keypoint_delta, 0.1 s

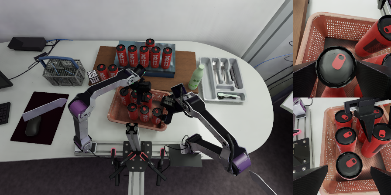R 75 767 328, -54 82 17, 31 1 95, 74. L 8 810 435, 50 86 -5, -10 0 -100, 55. Camera 940, 0 88 47, 100 0 0

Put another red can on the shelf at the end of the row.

R496507501499500501500500501 L499492499505500542497500460
